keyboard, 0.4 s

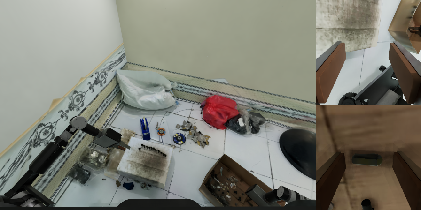R 543 1047 152, 0 100 0, 62 0 -79, 42. L -186 788 380, 70 71 -10, 70 -71 -11, 38. Base. Camera 1072, -1 75 67, 100 1 0

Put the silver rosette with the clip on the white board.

R> r19 x1
